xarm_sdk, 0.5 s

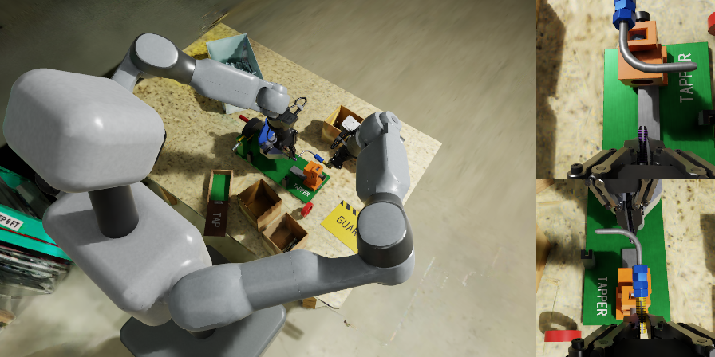R 580 -153 172, 5 38 -92, 100 -1 5, 10. L 580 -15 90, 14 -27 -95, -99 1 -15, 10. Camera -47 -406 1143, 41 33 -85, 63 -77 0
right.set_servo_cartesian([580.2, -153.2, 172.3, 177.0, -22.4, 90.7])
right.set_gripper_position(94)
left.set_servo_cartesian([580.3, -15.0, 90.0, -170.8, -15.5, -93.3])
left.set_gripper_position(92)

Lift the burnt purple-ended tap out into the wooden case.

right.set_servo_cartesian([580.4, -153.2, 172.4, 177.0, -22.4, 90.7])
right.set_gripper_position(0)
left.set_servo_cartesian([546.0, -13.9, 141.4, -171.2, -5.8, -93.1])
left.set_gripper_position(0)
